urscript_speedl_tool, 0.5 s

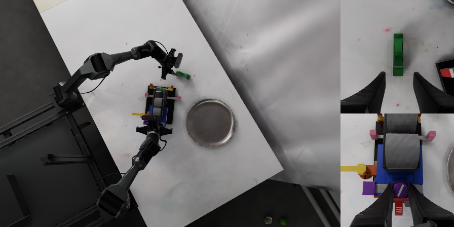R -66 1296 165, 5 84 55, 100 -3 -5, 21. L 28 1377 457, 48 86 -16, -33 0 -94, 40. Camera 1442, 0 99 16, 100 0 0

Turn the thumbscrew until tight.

speedl(in_tool([0.000, 0.000, 0.000, 0.00, 0.00, 0.00]), a=5) # right
rq_move(173) # right
speedl(in_tool([-0.004, -0.006, 0.070, 0.01, 0.00, -0.01]), a=5) # left
rq_move(152) # left
